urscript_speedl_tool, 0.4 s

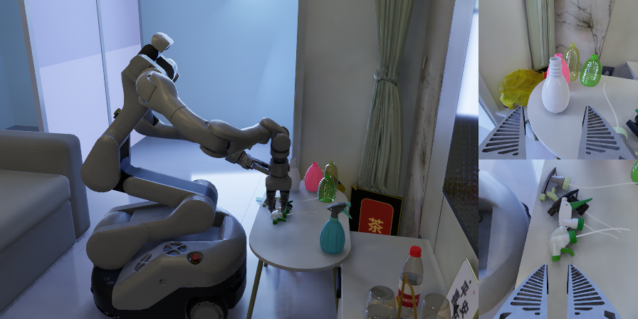R 155 820 1656, 1 98 21, 100 0 -1, 37. L 154 798 2023, 87 48 13, 14 0 -99, 109. Base. Camera 901, 0 34 94, 100 0 0

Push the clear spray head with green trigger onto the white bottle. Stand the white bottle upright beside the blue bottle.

speedl(in_tool([0.008, -0.006, 0.108, 0.02, 0.02, 0.03]), a=5) # right
rq_move(177) # right
speedl(in_tool([0.001, -0.007, 0.152, 0.01, -0.01, 0.01]), a=5) # left
rq_move(21) # left
set_base([0.000, 0.000, 0.000])
